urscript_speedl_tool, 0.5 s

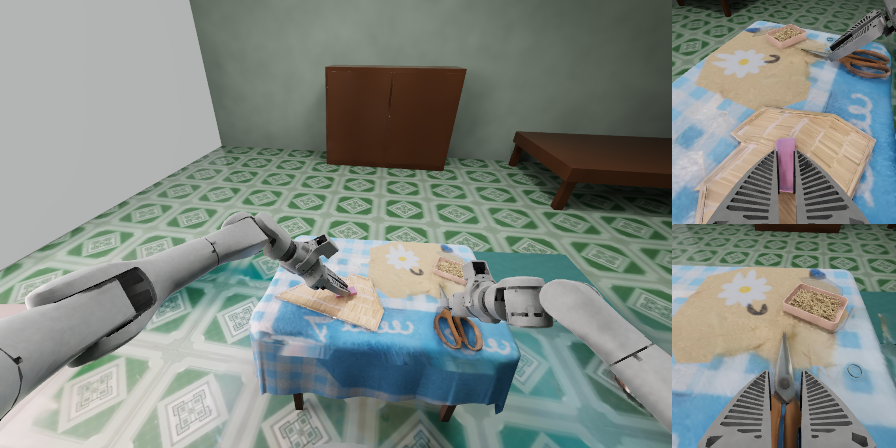R 340 629 548, 1 76 65, 100 0 -2, 41. L 30 615 588, 62 76 20, 31 0 -95, 20. Base. Camera 649, 0 54 84, 100 0 0

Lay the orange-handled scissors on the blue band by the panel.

speedl(in_tool([0.002, 0.001, -0.001, 0.00, 0.00, 0.00]), a=5) # right
rq_move(171) # right
speedl(in_tool([-0.002, 0.002, 0.002, 0.00, 0.00, 0.01]), a=5) # left
rq_move(255) # left
set_base([0.000, 0.000, 0.000])
